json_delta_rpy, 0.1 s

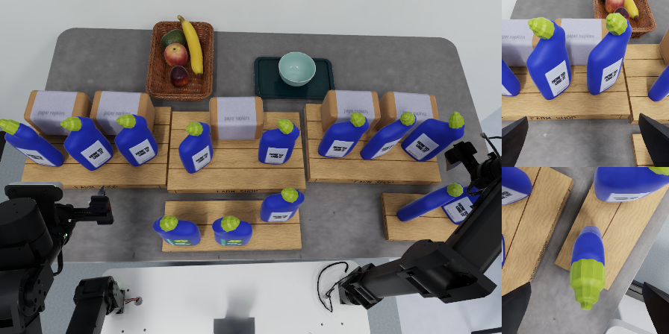R 210 -511 251, 12 -13 -98, -92 -39 -6, 88. L 197 300 294, 78 -1 -62, -1 -100 -1, 87. Camera -7 8 932, 37 -7 -93, -4 -100 6

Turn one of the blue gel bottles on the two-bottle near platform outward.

{"right": {"position": {"x": 0.2, "y": -0.1, "z": -18.6}, "rotation": {"roll": 2.1, "pitch": 2.2, "yaw": 0.0}, "grip": 0.97}, "left": {"grip": 1.00}}
